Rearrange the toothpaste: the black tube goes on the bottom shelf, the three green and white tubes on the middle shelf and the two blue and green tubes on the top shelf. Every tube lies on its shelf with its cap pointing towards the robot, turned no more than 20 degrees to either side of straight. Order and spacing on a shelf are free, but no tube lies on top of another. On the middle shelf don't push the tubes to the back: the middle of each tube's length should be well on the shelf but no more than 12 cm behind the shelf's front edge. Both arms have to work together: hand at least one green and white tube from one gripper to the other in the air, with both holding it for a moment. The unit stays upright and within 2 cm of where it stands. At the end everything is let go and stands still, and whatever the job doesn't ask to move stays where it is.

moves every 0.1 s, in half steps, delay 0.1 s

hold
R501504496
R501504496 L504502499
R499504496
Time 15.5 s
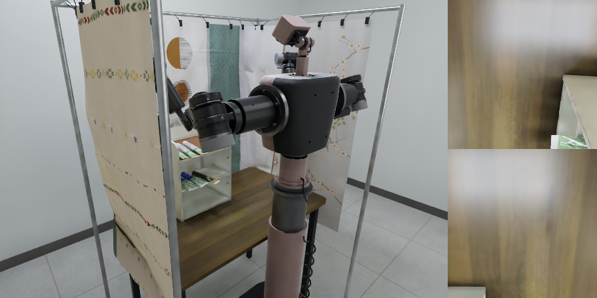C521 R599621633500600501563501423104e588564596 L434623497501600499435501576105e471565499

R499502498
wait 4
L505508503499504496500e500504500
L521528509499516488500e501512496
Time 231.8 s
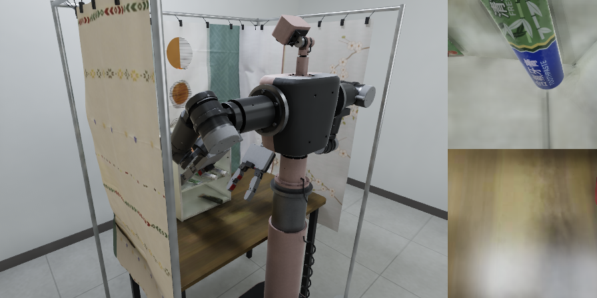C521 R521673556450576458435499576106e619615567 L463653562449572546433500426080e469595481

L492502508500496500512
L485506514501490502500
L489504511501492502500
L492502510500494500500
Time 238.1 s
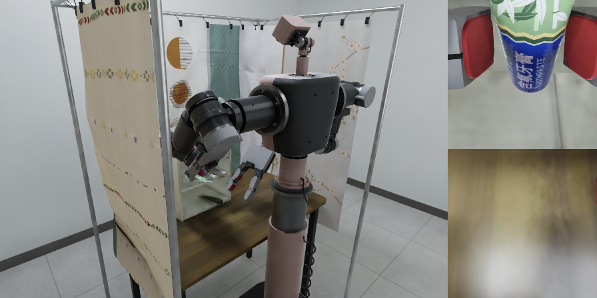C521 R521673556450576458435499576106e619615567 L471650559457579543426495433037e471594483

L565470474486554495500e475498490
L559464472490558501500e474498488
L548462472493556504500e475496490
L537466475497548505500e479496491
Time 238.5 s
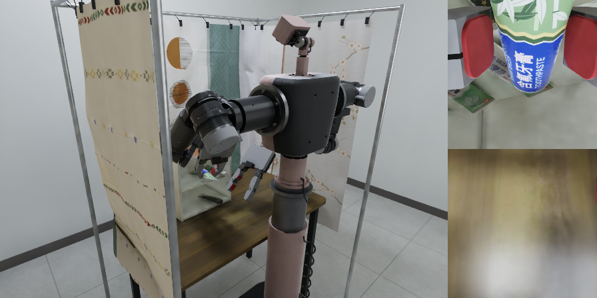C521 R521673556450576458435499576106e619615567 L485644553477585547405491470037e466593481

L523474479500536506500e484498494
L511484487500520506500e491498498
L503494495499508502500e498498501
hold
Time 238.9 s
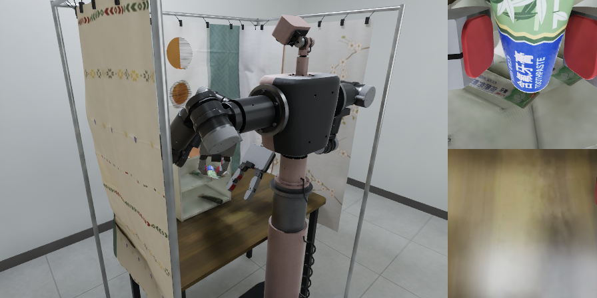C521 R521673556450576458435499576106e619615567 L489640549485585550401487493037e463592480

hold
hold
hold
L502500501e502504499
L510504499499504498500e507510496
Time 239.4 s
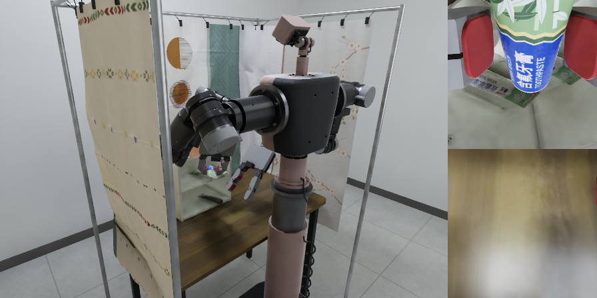C521 R521673556450576458435499576106e619615567 L489640549485585550401487493037e463593480

L520508499498508494500e510518491
L531512498495512491500e518524489
L536516496495514491500e525530487
L540518495495516489500e531534483
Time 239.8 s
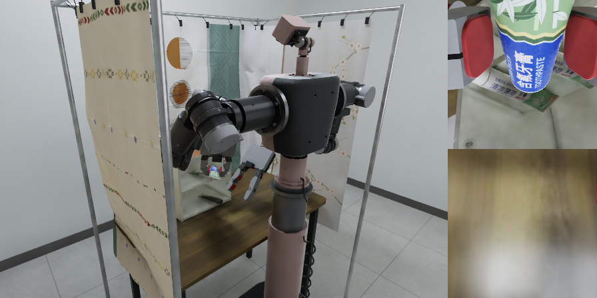C521 R521673556450576458435499576106e619615567 L493641549492587549400490501037e466597478

L540520495494518487500e534536480
L538522494496518486500e537538475
L535524492496518486500e542540472
L530528490496518486500e545538469
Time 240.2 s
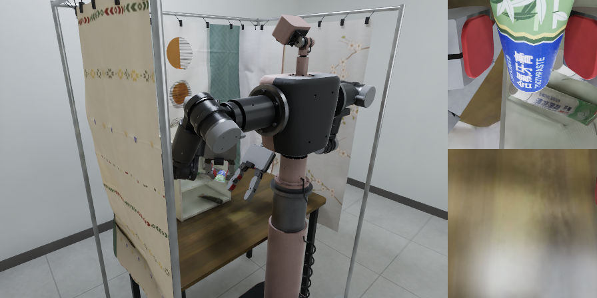C521 R521673556450576458435499576106e619615567 L501646547506588547401499515037e473604473

L523530487497516488500e545536467
L516534483499514490500e546534463
L511538480499514490500e545532461
L505542474498512492500e543528461
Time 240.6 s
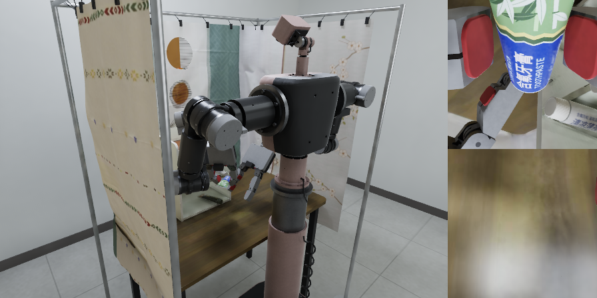C521 R521673556450576458435499576106e619615567 L505652545519588544404506528037e482612466

L501542473498510492500e542522464
L498544469498508494500e540520464
L495542468497506497500e537516467
L496538470498506499500e530512473
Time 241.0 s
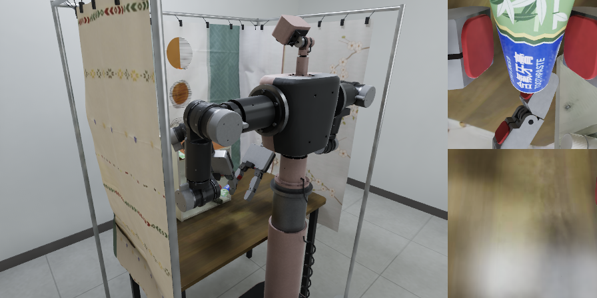C521 R521673556450576458435499576106e619615567 L506661539526587541407510536037e490616458

L495530474499504498500e525508477
L496524478498504499500e518506483
L498516486e511502493
L501506496e505502496
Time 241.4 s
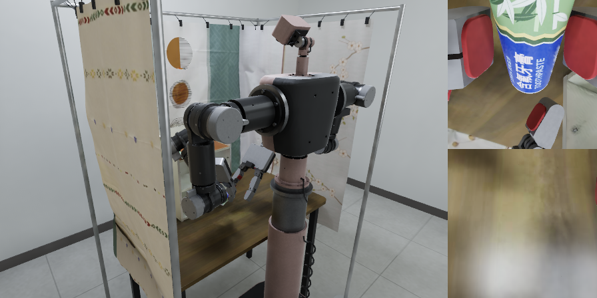C521 R521673556450576458435499576106e619615567 L505667534528587540409511540037e495618454

hold
hold
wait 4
L501502502502502499500e499500498
L505508509504508499500e499500498
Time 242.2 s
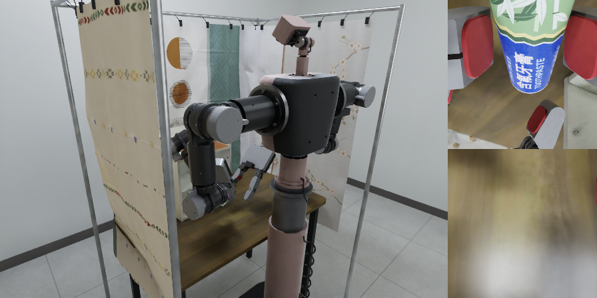C521 R521673556450576458435499576106e619615567 L505667534528587540409511540037e495618454

L510518520505516496500e499500502
L514526529509522495500e497498505
L516532535512526497500e499500502
L518540535514526496500e497498505
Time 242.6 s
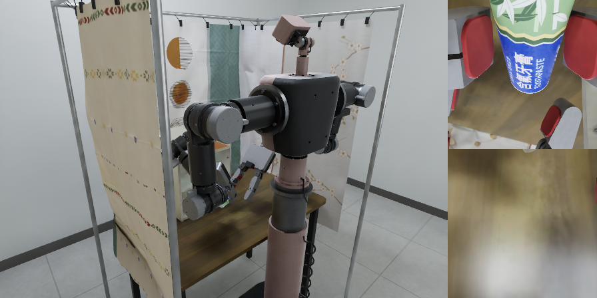C521 R521673556450576458435499576106e619615567 L507672539535585540415511552037e495618454

L518544535514526496500e497500503
L519548532514526496500e495498505
L519548530516524498500e497498505
L518546522514518498500e499500502
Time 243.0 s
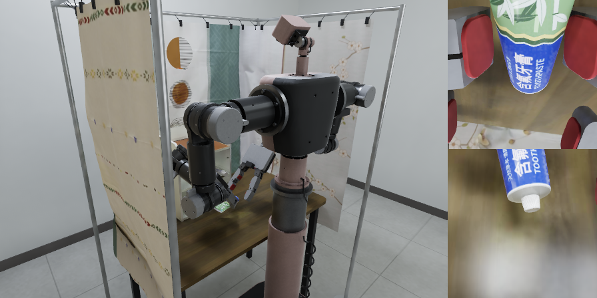C521 R521673556450576458435499576106e619615567 L510681546545580541428505569037e494618455

L515540517510514497500e499500502
L511532511508512498500e497498505
L506518507506506500500e498500501
L502506501e499500498
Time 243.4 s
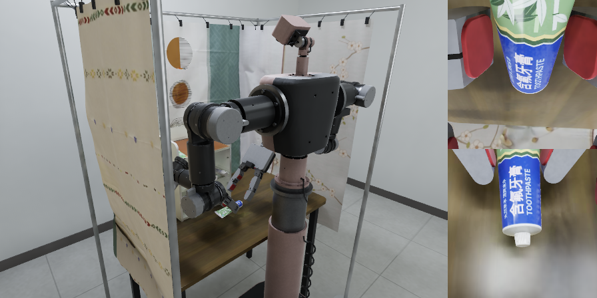C521 R521673556450576458435499576106e619615567 L513689549550576542435501576037e494618456

hold
hold
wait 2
R498512499
R496522499500496500500
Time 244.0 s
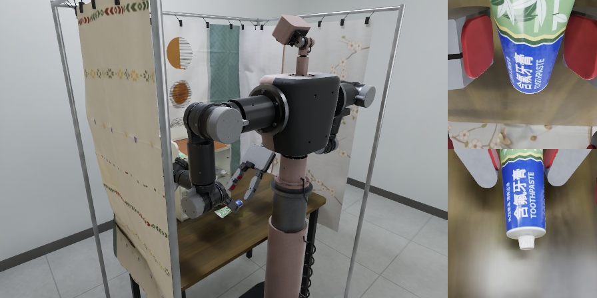C521 R520673556450575458435499576106e619615567 L513689550550576543435500576037e494618456

R498524499
R496514501
R496514501500498500500
R496518501
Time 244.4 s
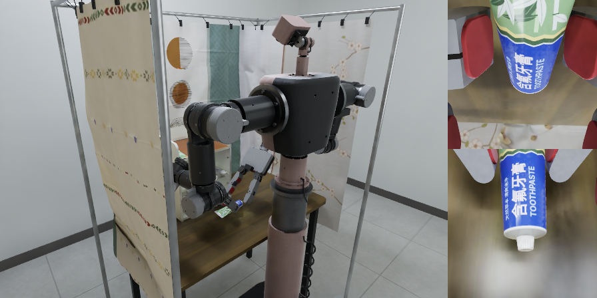C521 R520677555450575457434500575106e619614567 L513689550550576543435500576037e494618456

R496518501500496500500
R498516499
R498512501
R498508501
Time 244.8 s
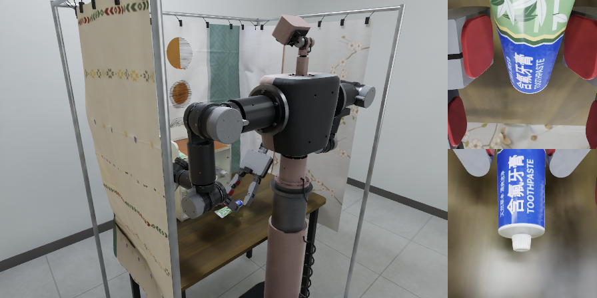C521 R519681555451575456432500574106e618614568 L513689550550576543435500576037e494618456

R498508501
R498510501500498500500
R500510500
R500508500
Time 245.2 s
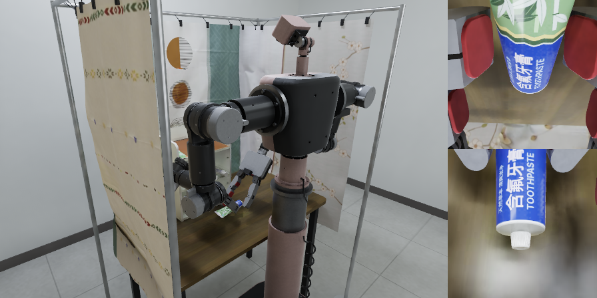C521 R519683555452575455432500573106e618614568 L513689550550576543435500576037e494618456

R498508501
R498508501
R500508500
R500504500500498500500
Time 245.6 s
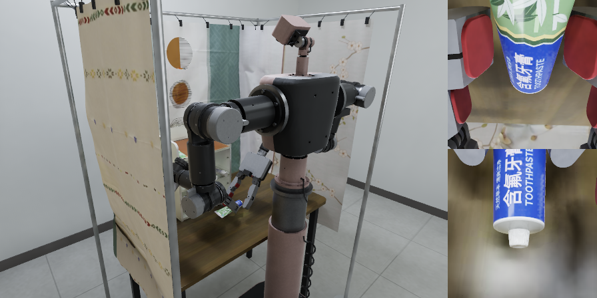C521 R519684556452575455432500573106e618614568 L513689550550576543435500576037e494618456

R500504500
R498504501
R500506500
R500506500
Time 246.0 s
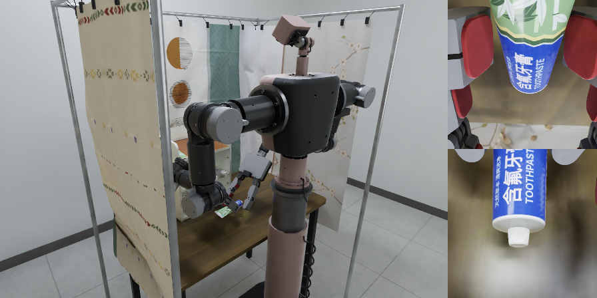C521 R519685556452575455431500572106e617614569 L513689550550576543435500576037e494618456

R500504500
R500504500
R500504500
R500504500
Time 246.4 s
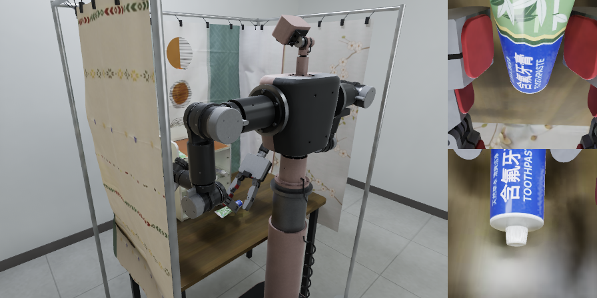C521 R518686556452575455431499572106e617614569 L513689550550576543435500576037e494618456

R500506500
R500506500
hold
hold
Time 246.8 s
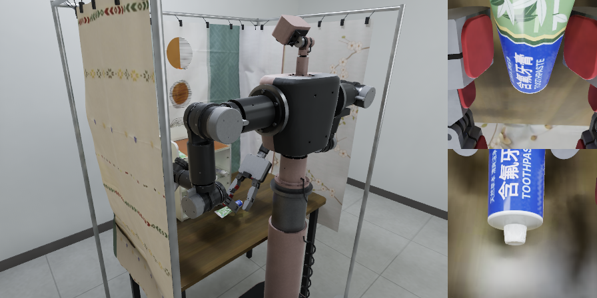C521 R518687556452575455431499572106e618614569 L513689550550576543435500576037e494618456

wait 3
R502502501
R503504503499500502500
R503504503
R504504501
hold
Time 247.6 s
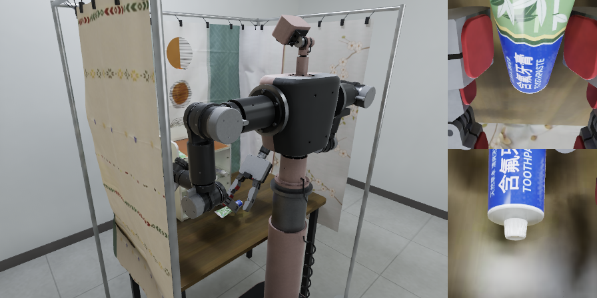C521 R519688556452575455431499572106e618614569 L513689550550576543435500576037e494618456

R502502501498500501460
R503502503498500501460
R503504503500500500467
R503504503500500500463
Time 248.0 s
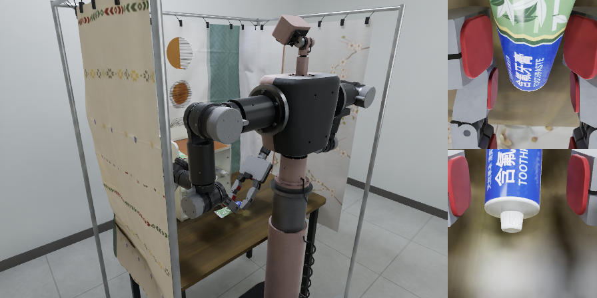C521 R519688557451574454431499573050e619614569 L513689550550576542435500576037e494618455

R502502501 L498500501500500500505
hold
L500500500500500500506
hold
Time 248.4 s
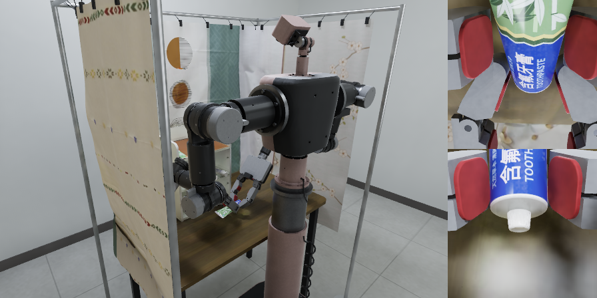C521 R520689557451574454431499572030e619614569 L514688550550576543435500576036e494618455

hold
L500500500500500500505
L500500500500500500505
L500500500500500500505
R499502498 L500500500500500500506
L500500500500500500506
L500500500500500500505
R498502499 L500500500500500500506
L500500500500500500505
hold
L500500500500500500505
L500500500500500500506
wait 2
L500500500500500500506
L500500500500500500506
hold
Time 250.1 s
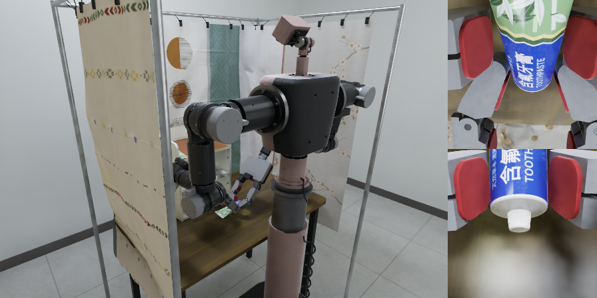C521 R519689557451574454431500572030e619614569 L513689550550576542435500576037e494618455

hold
L500500500500500500506
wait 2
L499496498
L497494497
L493490496500500500540
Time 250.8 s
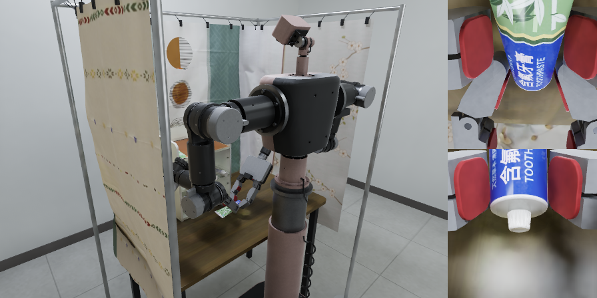C521 R519689557451574454431500573030e619614569 L513688550550576543435500576036e494618455

L490488494500500500540
L488486493500500500540
L489486491500500500534
L490486492500500500517
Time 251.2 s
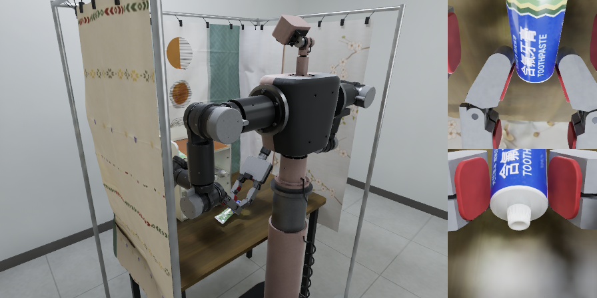C521 R519689557451574454431500572030e619614569 L512686548550575542436500577096e493618455

L492490494
L493492496
L493490496
L493490496
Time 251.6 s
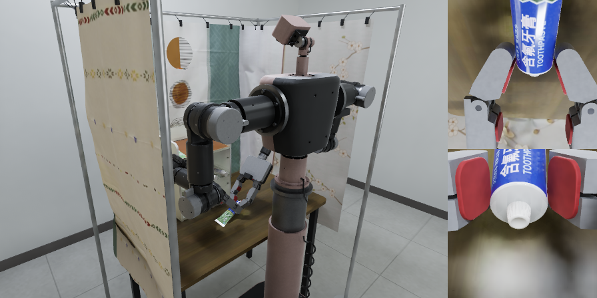C521 R519689557451574454431500572030e619614569 L511683547550575542436500577106e491618454

L493492496
L493494496
L495494495
L497494497
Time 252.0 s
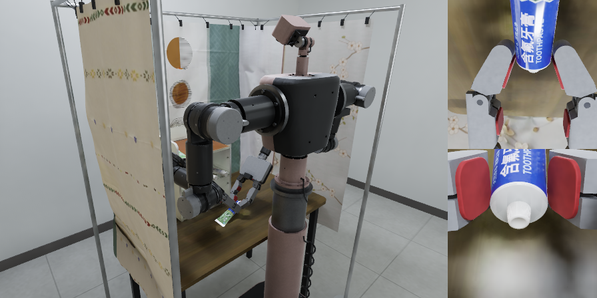C521 R519689557451574454431500572030e619614569 L509682546550575542436500577106e491618454

L496496499
L495496497
L497496497
L498496499
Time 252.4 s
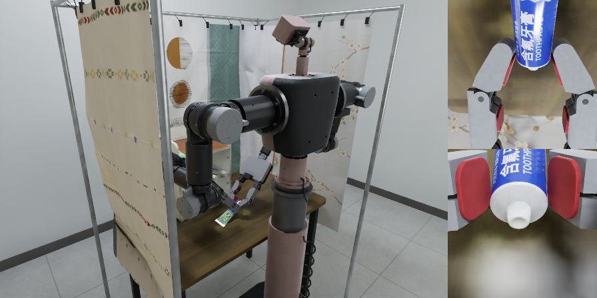C521 R519689557451574454431500572030e619614569 L509681545550575542436500577106e490618454

L498496499
L497496497
L497496497
L496496499
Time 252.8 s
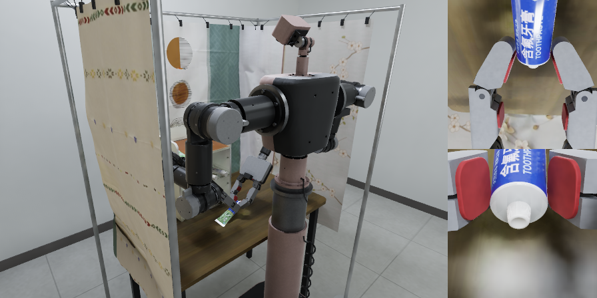C521 R519689557451574454431500572030e619614569 L508680545550575542436500577106e490618454

L498498499
L498498499
L498496499
L496496499
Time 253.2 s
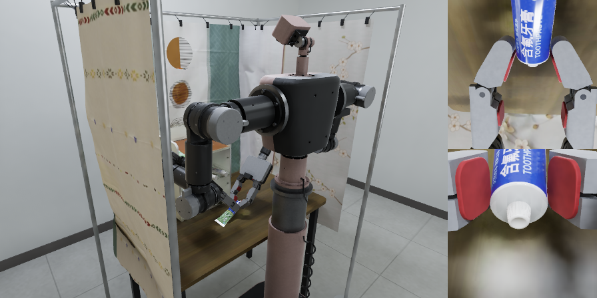C521 R519689557451574454431500572030e619614569 L508679544550575542436500577106e489618454

L495496497
L497496497
hold
hold
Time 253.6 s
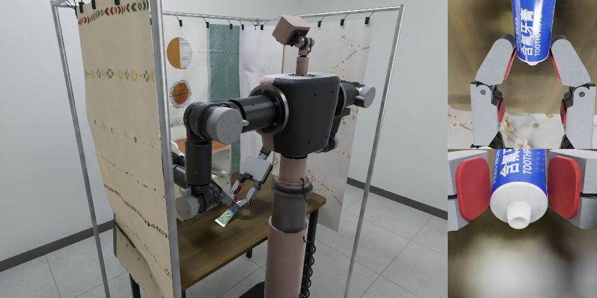C521 R519689557451574454431500572030e619614569 L507678544550575542436500577106e489618454

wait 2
R500512500
R500524500501500498500
R502528499503500497500
R500524500
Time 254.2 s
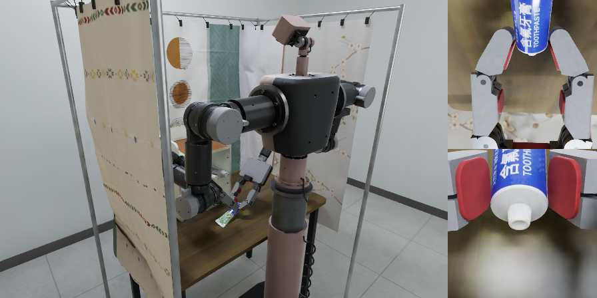C521 R519693557452575455431500573030e618614569 L507678544550575542436500577106e489618454

R499516498501500498500
R501516498
R499518498501500498500
R500512500
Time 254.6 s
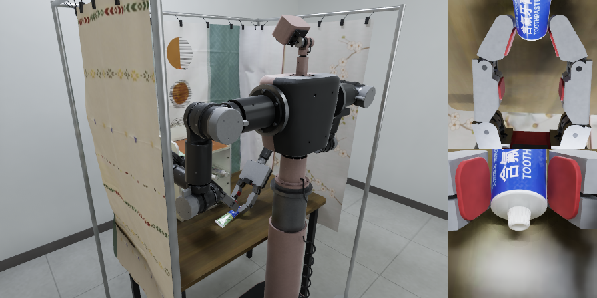C521 R520697557453576456431500573030e618614569 L507678544550575542436500577106e489618454

R500506500
R500508500
R500510500
R500510500
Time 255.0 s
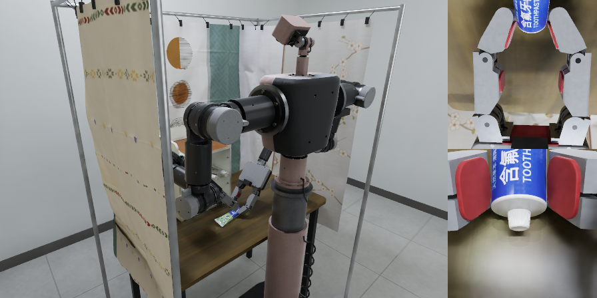C521 R519699557453577456431500572030e618614569 L507678544550575542436500577106e489618454

R500506500500500500522
R500502500500500500522
R499498498500500500506
R497498497
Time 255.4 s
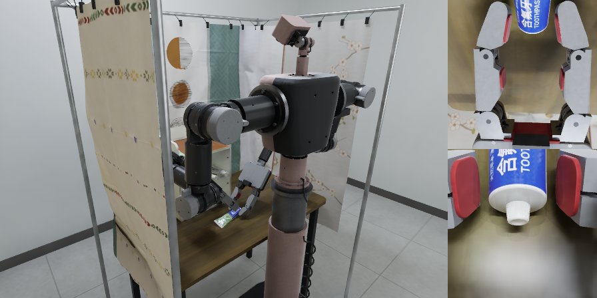C521 R519699557453577456431500573050e617614569 L507678544550575542436500577106e489618454

R495498495
R492498494
R494498491
R494498493
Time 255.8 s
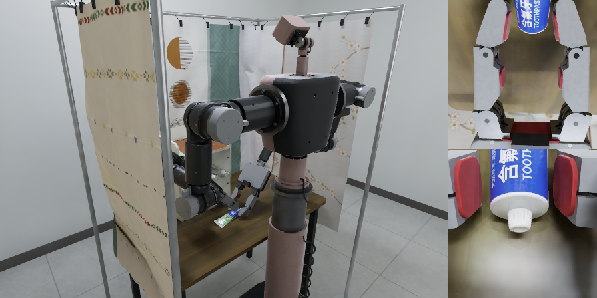C521 R518699556453577456431500573049e617613568 L507678544550575542436500577106e489618454

R494500493
R495500495
R495500495
R495498495
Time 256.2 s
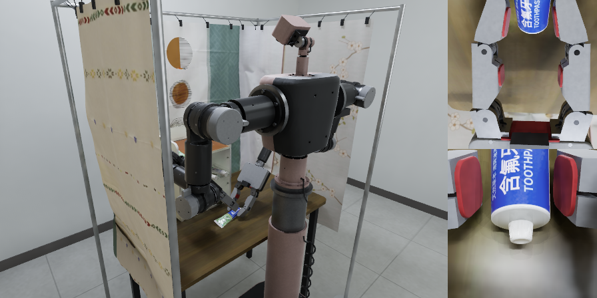C521 R517699554453577456431500573049e616613568 L507678544550575542436500577106e489618454

R495498495
R497500497
hold
R498500499
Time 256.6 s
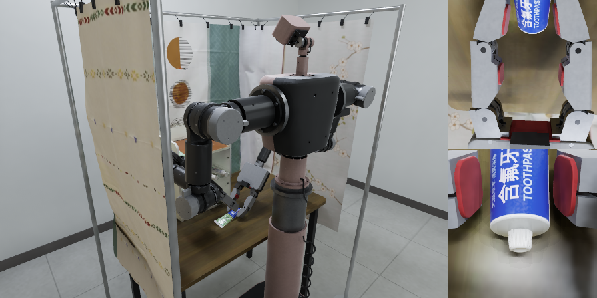C521 R516699554453577456431500573049e615613567 L507678544550575542436500577106e489618454

R497502497
R497502497
R498502499
R500504500
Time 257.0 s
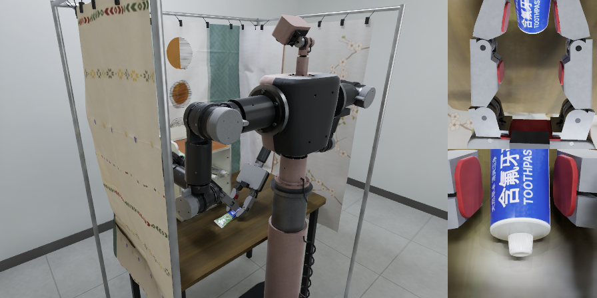C521 R516699553453577456431500573049e615613567 L507678544550575542436500577106e489618454

R500504500500500500484
R500502500500500500484
R498502499500500500508
R498504499
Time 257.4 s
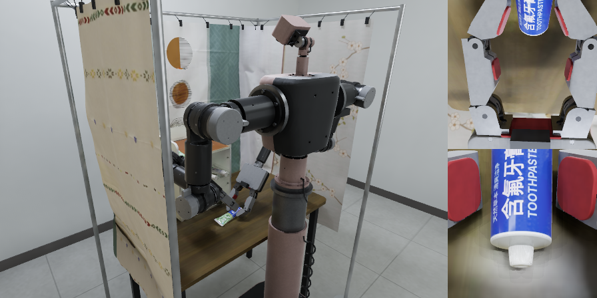C521 R516700553453577456431500573032e615613567 L507678544550575542436500577106e489618454

R498504499
R498504499
hold
R501502498
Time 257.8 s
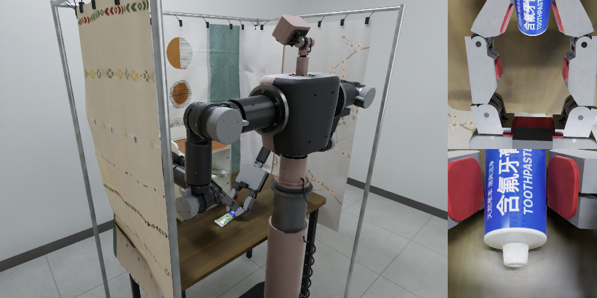C521 R515700553453576456432500573032e614612567 L507678544550575542436500577106e489618454

hold
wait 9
R500496500
R500490500
R500482500
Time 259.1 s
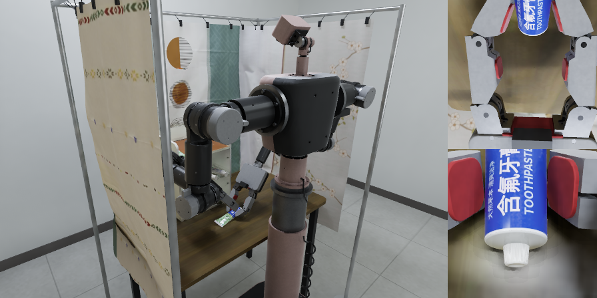C521 R515700553453577456431500573033e615612567 L507678544550575542436500577106e489618454

R500474500
R500482500
R499482502
R500474500
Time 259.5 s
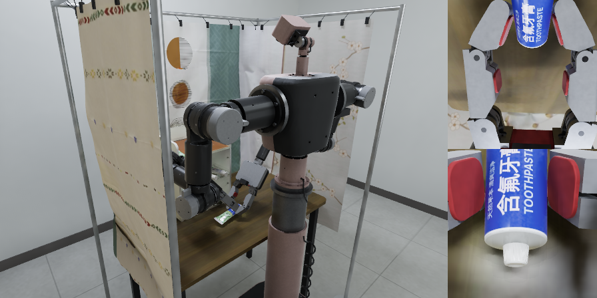C521 R515695553453577456431500573033e615613567 L507678544550575542436500577106e489618454

R500470500
R498484501
hold
hold
